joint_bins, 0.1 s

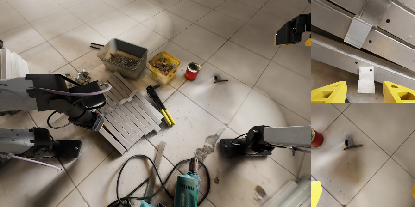R joints -13 76 99 -84 -5 -10, 267 -448 317, 49 -2 -87, -3 -100 1, 94. L joints -59 74 42 -60 0 -43, 91 247 54, -1 3 -100, -28 -96 -3, 37. Camera -77 -4 552, 47 -2 -88, -1 -100 2

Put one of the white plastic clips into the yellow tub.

128 128 128 128 128 128 255 128 129 127 129 128 128 99
